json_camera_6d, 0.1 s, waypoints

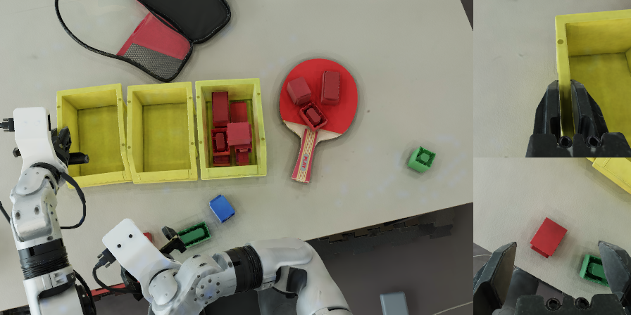R -152 150 751, -42 -27 87, 75 -64 16, 77. L -314 -47 807, -8 -61 79, 100 -10 2, 11. Camera 838, 0 -26 -96
{"right": {"position": [-0.152, 0.150, 0.751], "rotation": [-0.514, -0.716, -0.472, 0.748, -0.644, 0.161], "gripper": 0.077}, "left": {"position": [-0.314, -0.047, 0.807], "rotation": [-0.063, -0.783, -0.619, 0.995, -0.097, 0.022], "gripper": 0.011}}

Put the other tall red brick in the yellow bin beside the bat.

{"right": {"position": [-0.158, 0.156, 0.750], "rotation": [-0.513, -0.711, -0.480, 0.742, -0.649, 0.167], "gripper": 0.077}, "left": {"position": [-0.313, -0.047, 0.807], "rotation": [-0.062, -0.786, -0.615, 0.995, -0.097, 0.024], "gripper": 0.000}}
